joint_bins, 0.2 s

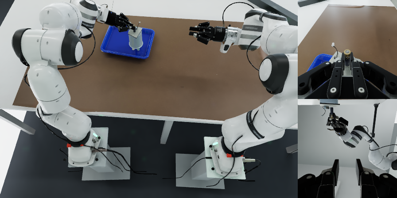R joints 6 -3 -9 -135 93 92 46, 495 -154 309, 9 100 0, -100 9 -1, 30. L joints -27 10 19 -115 -74 112 120, 596 167 216, 9 -87 -48, -99 -11 0, 14. Camera -293 27 1073, 44 2 -90, 6 -100 1

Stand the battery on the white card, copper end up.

128 128 128 128 128 128 128 88 128 128 127 128 128 128 128 0
